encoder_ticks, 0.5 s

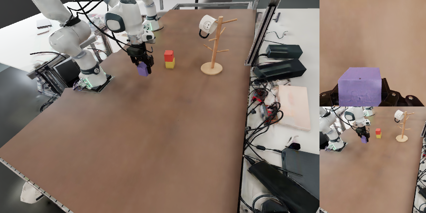R joints 0 -12 11 -155 4 143 -79, 395 73 139, 0 1 -100, 100 -5 0, 49. Camera 841 -532 642, -35 55 -75, 90 41 -12
2044,1914,2173,288,2088,3680,1150,49

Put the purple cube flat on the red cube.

2137,2018,2294,486,2052,3584,1288,9
